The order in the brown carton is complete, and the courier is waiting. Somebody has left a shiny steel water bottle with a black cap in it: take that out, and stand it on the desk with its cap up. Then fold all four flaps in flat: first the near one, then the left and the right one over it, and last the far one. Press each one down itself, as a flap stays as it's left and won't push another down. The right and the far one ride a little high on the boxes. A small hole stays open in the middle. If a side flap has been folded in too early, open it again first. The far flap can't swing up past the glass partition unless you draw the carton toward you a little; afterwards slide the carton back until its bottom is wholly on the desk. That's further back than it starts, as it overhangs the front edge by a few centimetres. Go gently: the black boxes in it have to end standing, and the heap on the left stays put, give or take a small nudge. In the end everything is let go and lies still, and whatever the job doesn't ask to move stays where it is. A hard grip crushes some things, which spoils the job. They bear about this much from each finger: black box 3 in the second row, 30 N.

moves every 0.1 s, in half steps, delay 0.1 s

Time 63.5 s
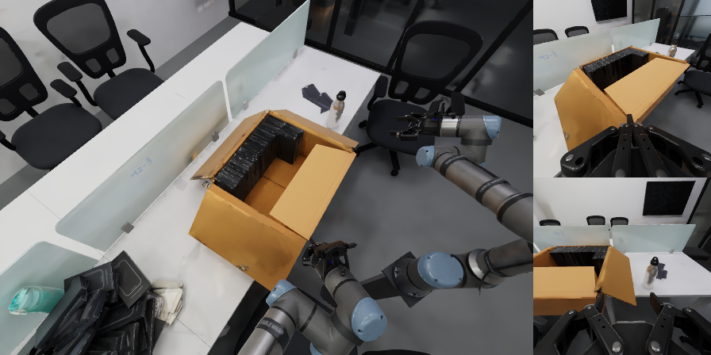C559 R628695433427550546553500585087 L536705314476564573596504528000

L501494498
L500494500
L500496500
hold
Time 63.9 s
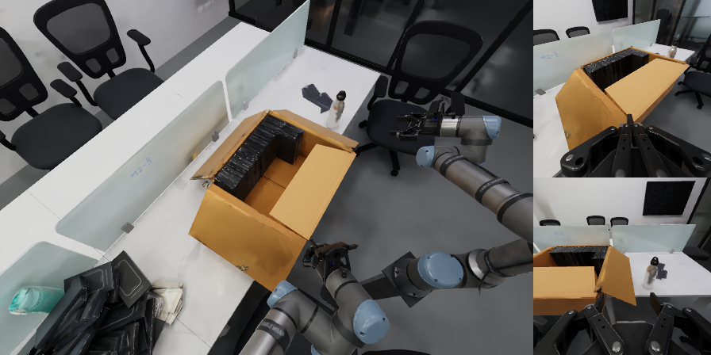C559 R628695433427550546553500585087 L536704313475564573596504529000

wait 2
L498520496502496501500
L495568482509486505500
L487628457520474510500
L474680424535464515500
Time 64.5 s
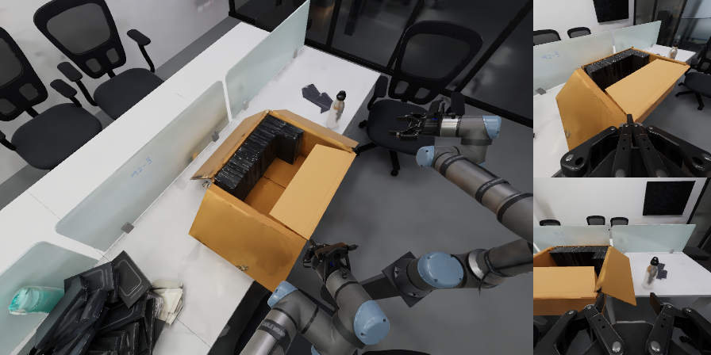C559 R628695433427550546553500585087 L536706313474562574595504531000

L461700393546460517500
L450686376551464515500
L450646387545472513500
L462596416533482508500
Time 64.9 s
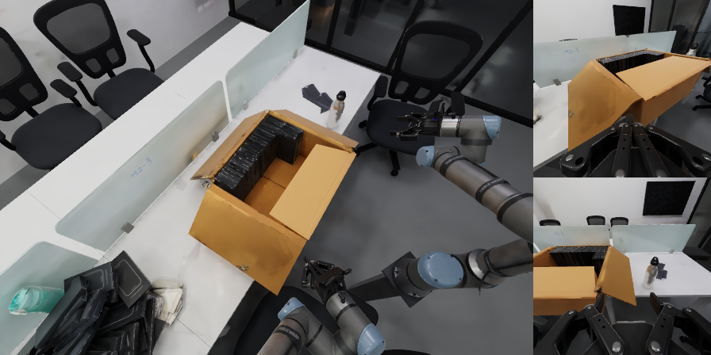C559 R628695433427550546553500585087 L533728302458548577589503546000

L474556445520490504500
L484530470511494502500
L492516485
L497510492
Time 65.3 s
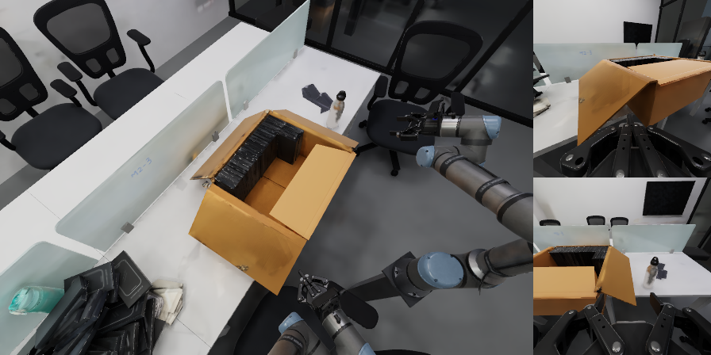C559 R628695433427550546553500585087 L529736294453538579586500551000

L498508496
L500506497
L498504499
hold
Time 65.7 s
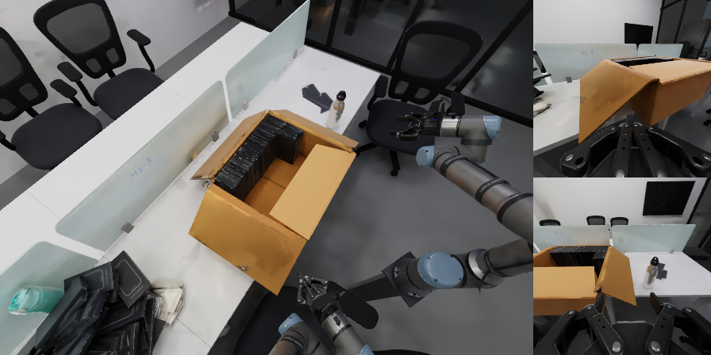C559 R628695433427550546553500585087 L529737293452537580586500552000

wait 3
R500504503
R498514509
R495530517501504498500
R492550527503506500500
R487570536503508500500
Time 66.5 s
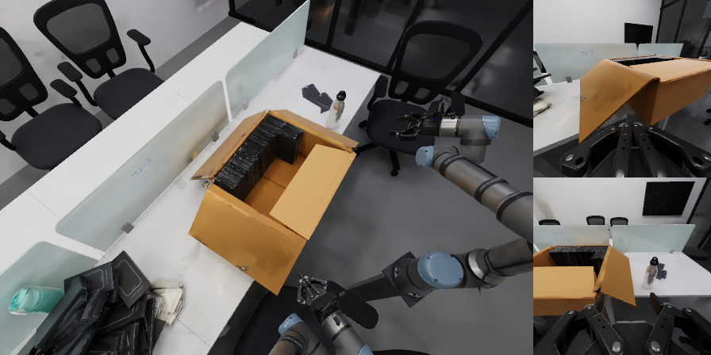C559 R628697434427550547554500584087 L528738293452537579586500552000

R481588542504510501500
R477602547506512502500
R475614547506514502500
R472624544506516505500
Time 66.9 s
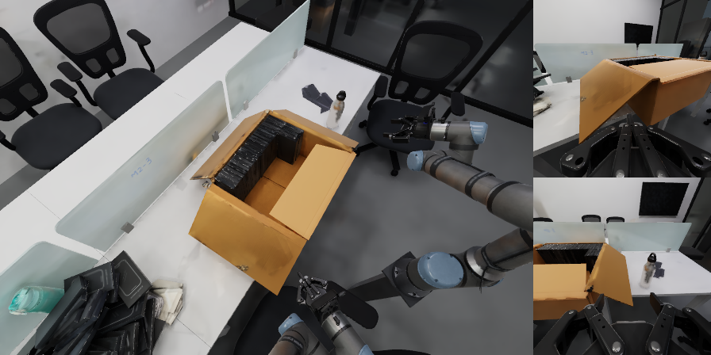C559 R626706438429549551557498582087 L528737293452537579586500552000

R470628537508518507500
R469630529508518509500
R470628519509518511500
R471622509509518511500
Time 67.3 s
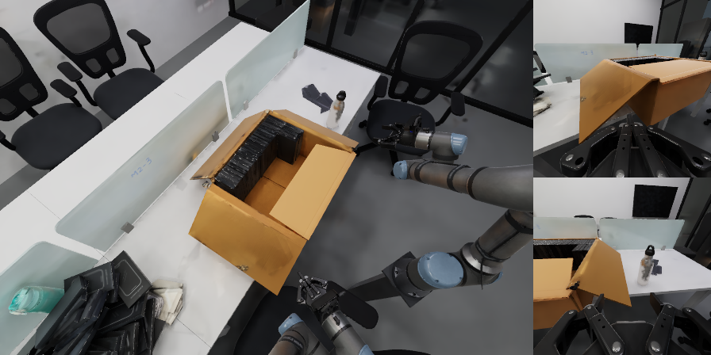C559 R622721444431545557563497578087 L528737294452537579586500552000

R474616499508518512500
R477606490509518514500
R479596482509516514500
R483584477508516515500
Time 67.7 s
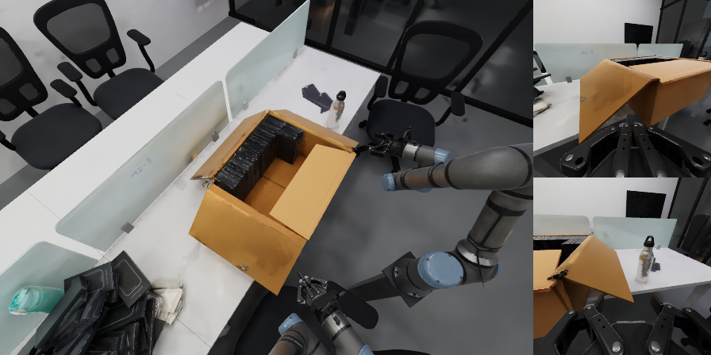C559 R619735444434539564569497573087 L528737294452537579586500552000

R487570472507514514500
R490558472505512512500
R493546475505508510500
R493532481503506508500
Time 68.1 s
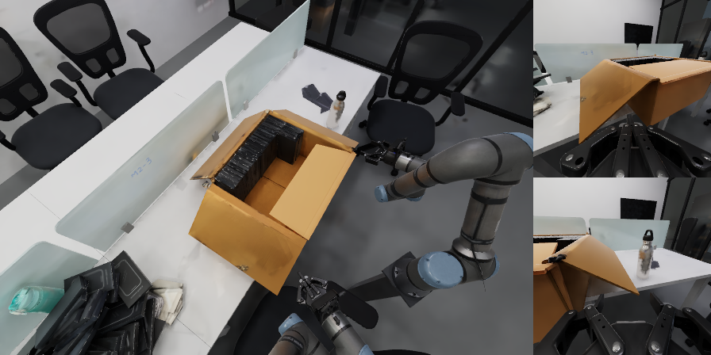C559 R618744441436533569573499568087 L528737294452537579586500552000

R496522486502504504500
R497514492
R498508496
R500506497
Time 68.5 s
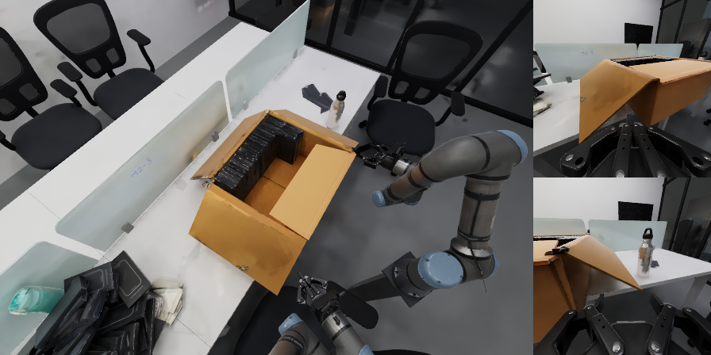C559 R617746440437531571574500567087 L528737294452537579586500552000

R498504499
hold
hold
hold
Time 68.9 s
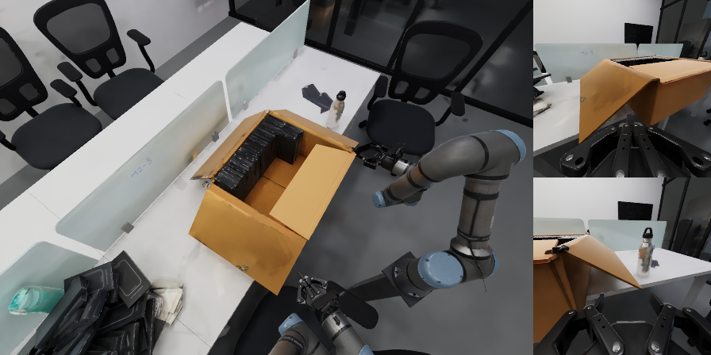C559 R617747439437531571575500567087 L528737294452537579586500552000

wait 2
R492504509 L495504509
R485508517 L490508518
R478510526 L485512526
R474512530 L481516531
R471514533 L480516535
R470514535 L480518535
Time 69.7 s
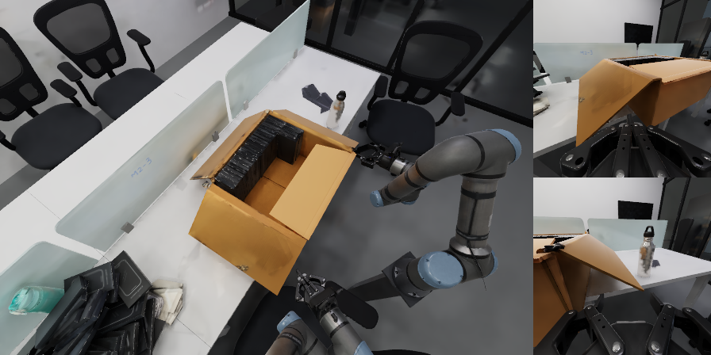C559 R615748442437531571575500567087 L527739296452537580586500552000

R468514536 L478518537
R468514536 L477516538
R468512536 L477516536
R476498530 L478502528
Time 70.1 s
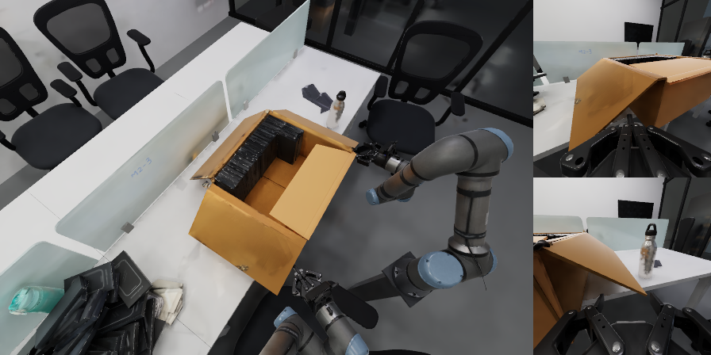C559 R611750446437531571575500567087 L524741300452537580586500552000

R485482524 L481490518
R491470519498498499500 L484478512
R498458514 L486468504
R501450514 L489460498
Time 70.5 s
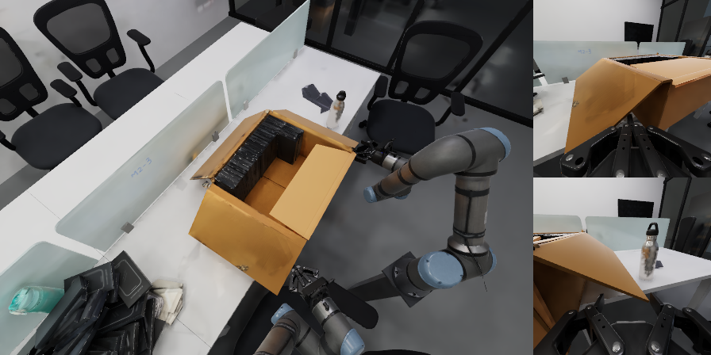C559 R609749449437532570574500567087 L522740303452537579586500552000

R504448511 L490456494
R506446511500498500500 L491454492
R506446511 L489454491
R506446511498496499500 L489454491
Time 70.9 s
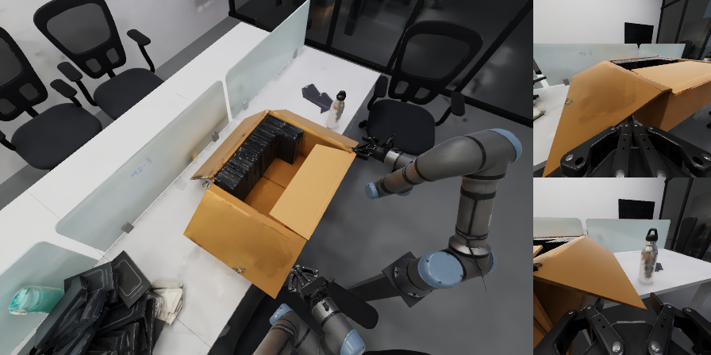C559 R609744450436533570574500567087 L521736302452538580586500551000

R505446510 L492454491
R505446510 L494454492
R503446508500496497500 L495454493
R502444507 L495452496498500499500
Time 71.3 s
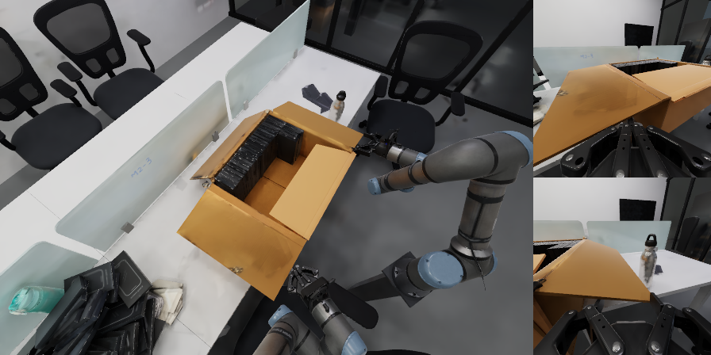C559 R609738451435534568573501568087 L520730301452538579586500551000

R500444506500494497500 L497452497
R500444506500492497500 L498452499497502497500
R497444503500490497500 L500452503
R496444502498488496500 L502452507497502497500
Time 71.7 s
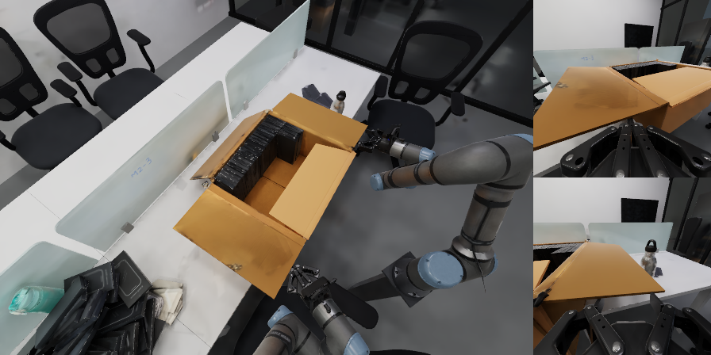C559 R609733452435535567572500570087 L520726301453538579586500551000

R493444499498486496500 L503452508
R491446498498484496500 L505452510496500499500
R488446495497482495500 L506452511494500498500
R487446494497482495500 L507454514495502496500
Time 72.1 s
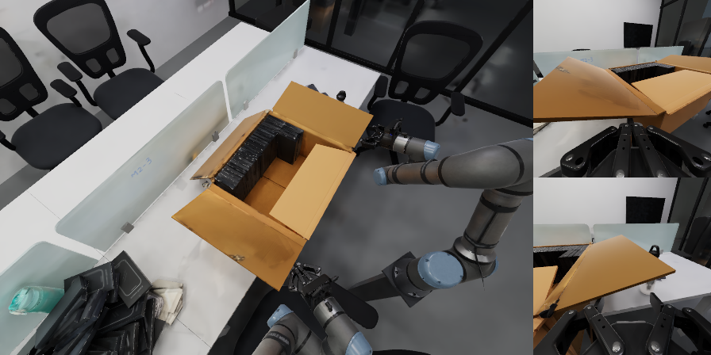C559 R608727452432537563568500573087 L520721301453540579586500551000

R487446491497480495500 L510454516495502496500
R485448490497480495500 L510456519495502496500
R484448488498478493500 L511458521495502496500
R482452484498478493500 L514460523494504495500
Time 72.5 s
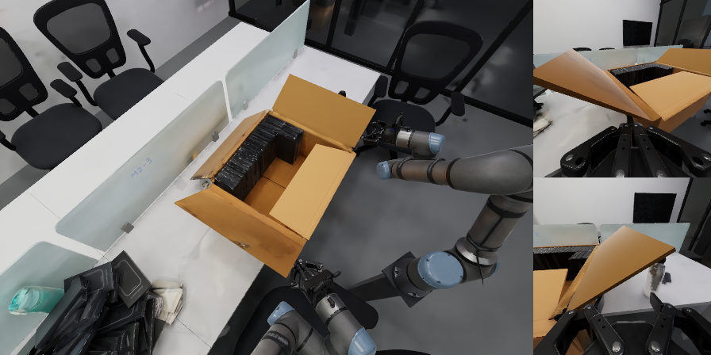C559 R606721450427540556561500579087 L522715303455542578587500550000

R479452482499478492500 L514464526493504496500
R477454480501476490500 L516466527493504496500
R474458478502476489500 L518468531493504496500
R474460475502476489500 L519472533493504496500
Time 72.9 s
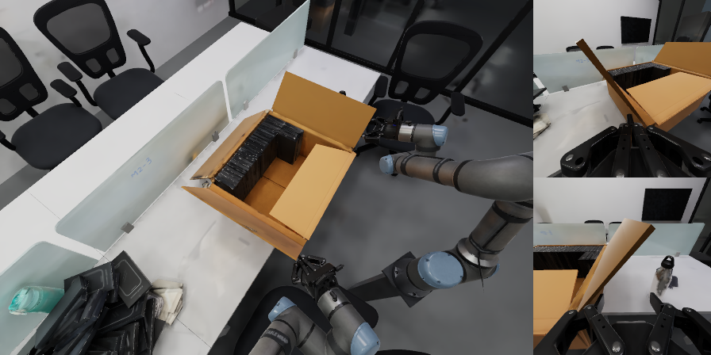C559 R604716448424543549553499585087 L524711306456545578587501549000

R471464472505476488500 L521474534491506495500
R470466471505476488500 L521478534491506495500
R468470469506476487500 L522480535491506495500
R470472468506476487500 L521482537491506495500
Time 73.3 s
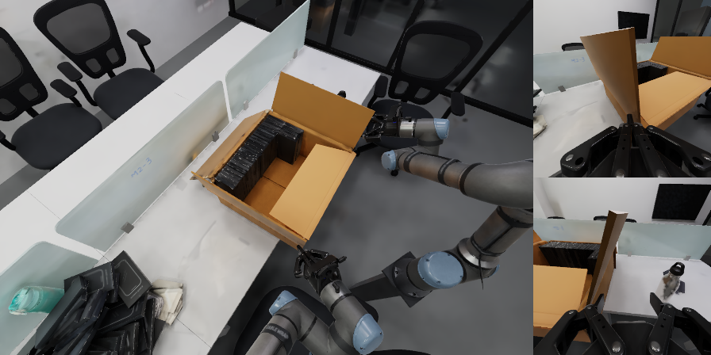C559 R601713446422546542546496589087 L526708310459548577588501547000

R468474467506474487500 L522486538491506495500
R467476465506474484500 L522490538490506494500
R467478465506474484500 L524494540490506494500
R466482462506476484500 L524498540490506494500
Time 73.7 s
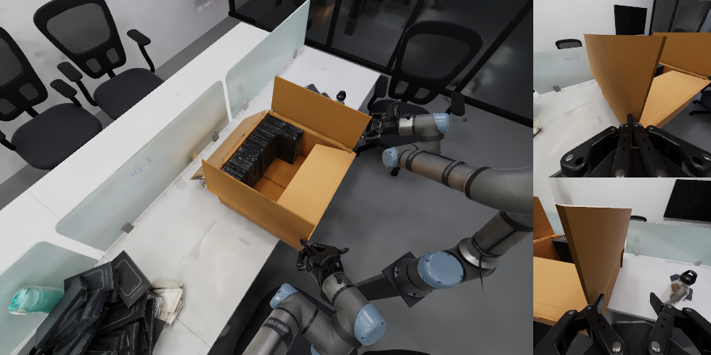C559 R597710442421550535536492593087 L529706314462552576590501545000

R466486462508476485500 L524502540488506495500
R466490462509478484500 L522504538488506495500
R468494464509478484500 L522506538487506494500
R468496464509478484500 L521508540487506494500
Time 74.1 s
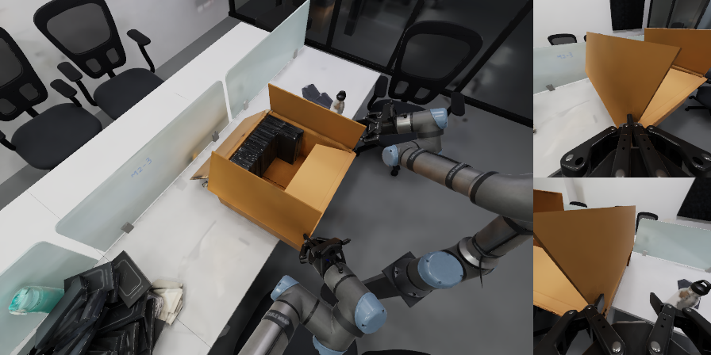C559 R593709437421555528524487596087 L532706319465557574591500542000

R468498464507478483500 L521510540487506494500
R468500464507478483500 L521512540487506494500
R468502464507480483500 L519514538487506494500
R468504464507480483500 L518516540487506494500
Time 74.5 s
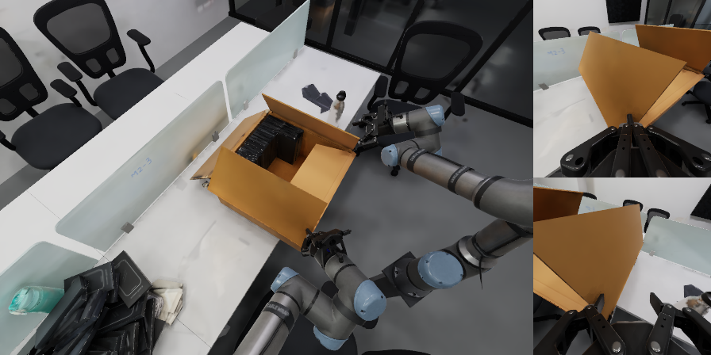C559 R589709432423560522514483597087 L534707324469562572592500540000

R468506464507482483500 L517518539487506494500
R467508465506482484500 L515518540488506495500
R467508465506482484500 L514518539488506495500
R467512468506484484500 L513520540488506495500
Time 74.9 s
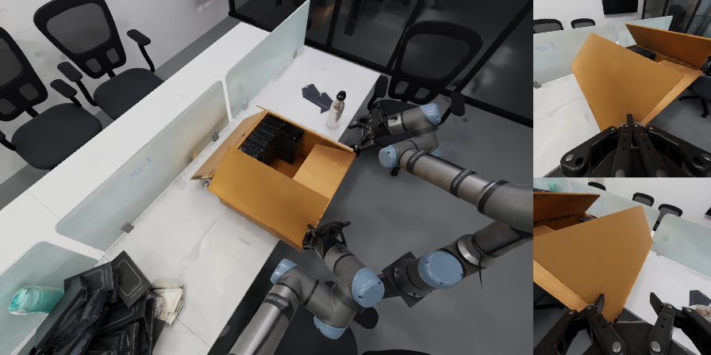C559 R585710428426565518506480598087 L536709328472566570593500537000

R467514468505486486500 L511520539487506497500
R467514471505486486500 L510522540487506497500
R466516472505488486500 L508522539487506497500
R466520472505490486500 L507524541488506495500
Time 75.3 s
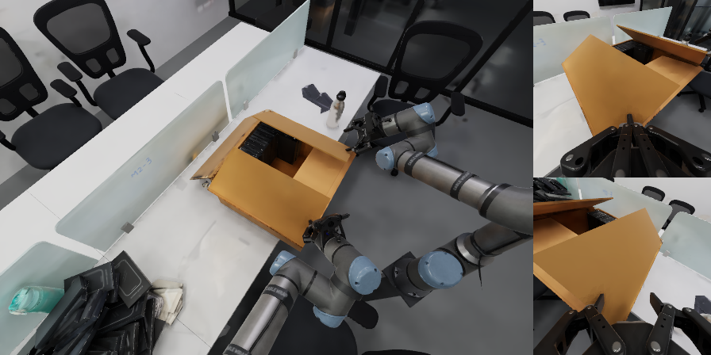C559 R581713424429569514498478597087 L538712333475570567594500535000

R467522474503490487500 L507524541488506495500
R467524474503492487500 L507524538490506496500
R467524477503492487500 L506524535490504496500
R467524477503492487500 L505524531490504496500
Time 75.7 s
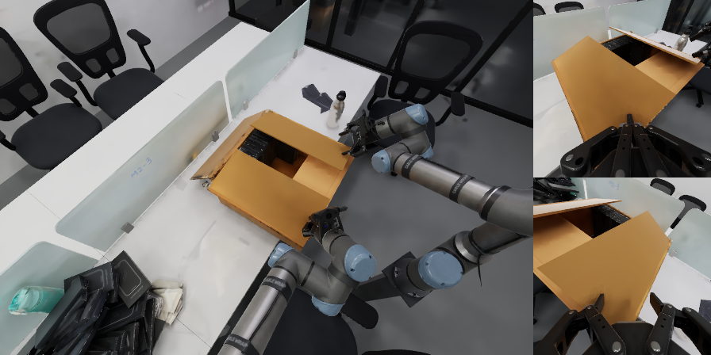C559 R577715421433573513493476597087 L539715338478574564595500532000

R475524480502494489500 L504524525493502496500
R480526483501494493500 L501526520494502498500
R486528488 L501528514
R492530491 L502528510
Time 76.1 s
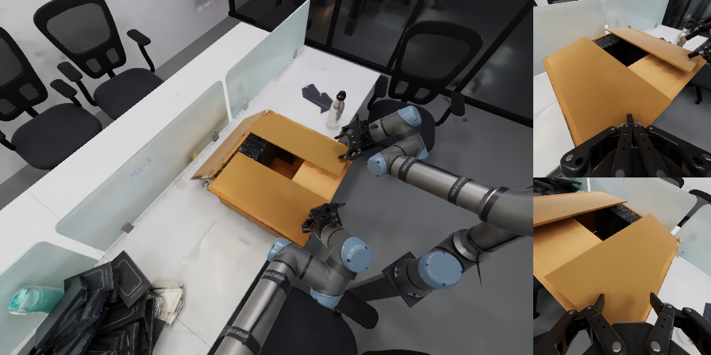C559 R573718419436576512489476596087 L540717340480576562595500531000

R495524496 L502522507
R497516497 L502514504
R498508499 L500510503
R500504500 L499506502
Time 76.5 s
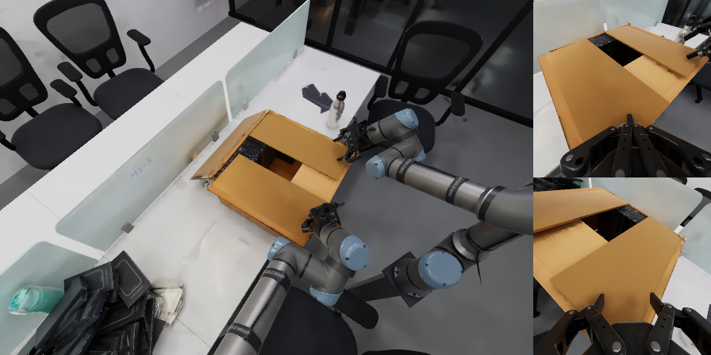C559 R573721418436576511488476596087 L540720342480577561595500531000

R501492498497510503500 L496494502493506499500
R505480497493520505500 L493482505487510497500
R505478497493522505500 L493478505487510497500
R507466495491528508500 L492464506483512495500
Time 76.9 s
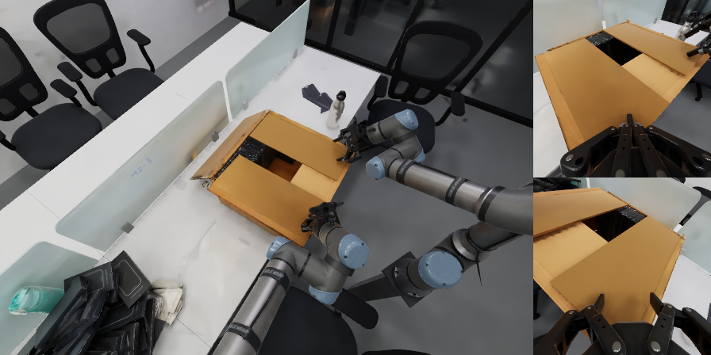C559 R573721418436576512491477597087 L540721342482578559596501529000

R507462495491532508500 L491458508481514494500
R507466495491528508500 L492462506483514495500
R507464495491530508500 L492458506481514494500
R507462495489532509500 L492456506480516496500
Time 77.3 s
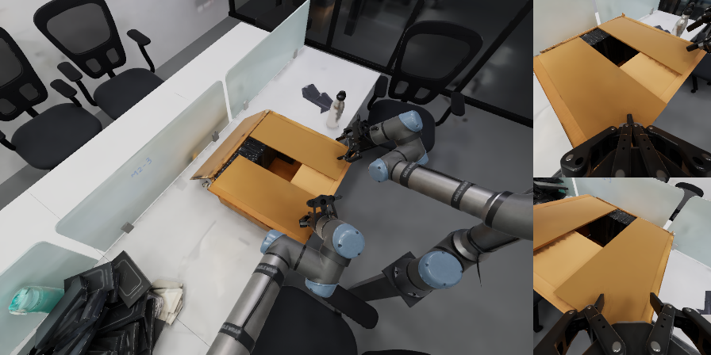C559 R573718417436575517503481598087 L539717343486583554597501524000

R507466495492528509500 L492462506483514495500
R505474497493522508500 L493470505487510497500
R503482497496514505500 L495480503493506496500
R501488498499508502500 L497486500
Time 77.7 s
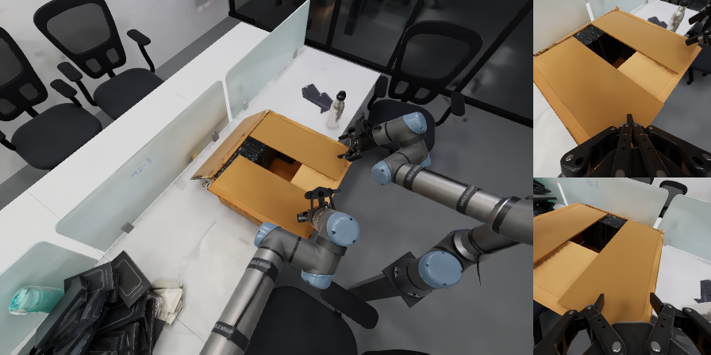C559 R574714417436574521515485598087 L538713343491587548598501518000

R500492500 L499490502
R500494500 L500492500
R500496500 L500494500
L500496500
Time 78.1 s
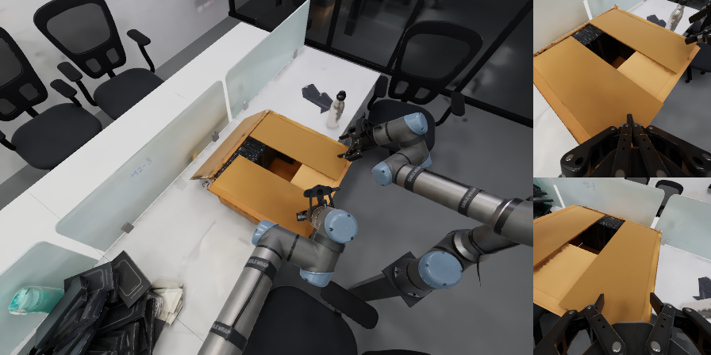C559 R574713417436574522518486597087 L538712343492588547599500517000

hold
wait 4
L485502511
L445506542
L381512584503500497500
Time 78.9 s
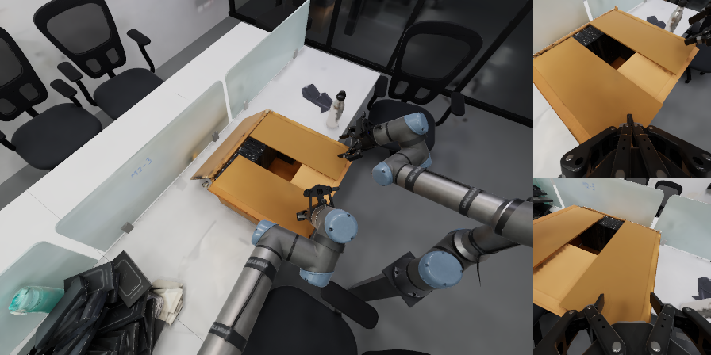C559 R574713417436574523518486597087 L537711344492587548598500517000

L304520626505500497500
L326522610
L265524631508500497500
L318518595507500498500
